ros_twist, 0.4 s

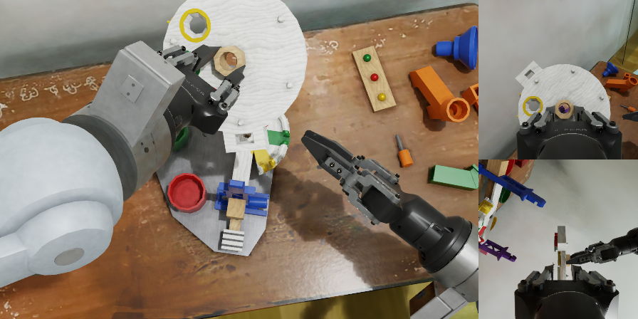R 475 -75 240, 61 78 11, -46 24 86, 29. L 553 18 283, 61 -38 -69, -62 -78 -12, 31. Camera 308 -7 864, 23 2 -97, 0 -100 -2

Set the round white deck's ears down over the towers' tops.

right_twist: {linear: {x: 0.052, y: 0.073, z: 0.012}, angular: {x: -0.02, y: 0.00, z: -0.02}}
right_gripper: {position: 0.030}
left_twist: {linear: {x: 0.001, y: 0.001, z: -0.001}, angular: {x: 0.00, y: 0.00, z: 0.00}}
left_gripper: {position: 0.000}
